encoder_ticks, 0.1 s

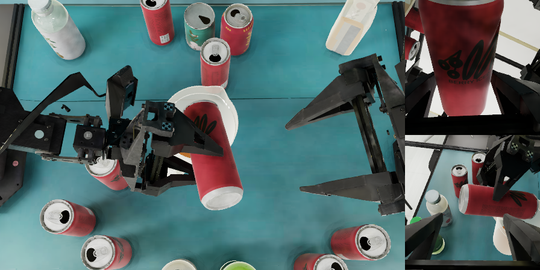R joints 11 -31 21 0 40 0, -65 -97 390, -14 86 -50, 99 17 1, 64. L joints -5 -12 40 3 -16 -115, -47 2 277, -9 -97 -21, 37 -23 90, 55. Camera -165 6 807, 28 1 -96, 0 -100 -1
2170,1699,2286,2049,2498,2045,64,1990,1915,2500,2087,1865,734,55

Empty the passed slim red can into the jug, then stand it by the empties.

2170,1699,2286,2049,2498,2045,65,1987,1916,2502,2070,1860,1053,43
